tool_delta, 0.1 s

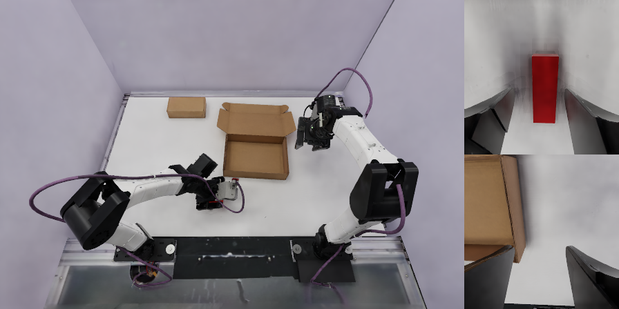R 288 713 463, -4 93 37, 99 9 -10, 59. L -69 827 287, 49 87 -2, -7 1 -100, 62. Camera 853, 1 86 51, 100 -1 0

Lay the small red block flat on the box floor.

R501500486506505499501 L494506504499498498501
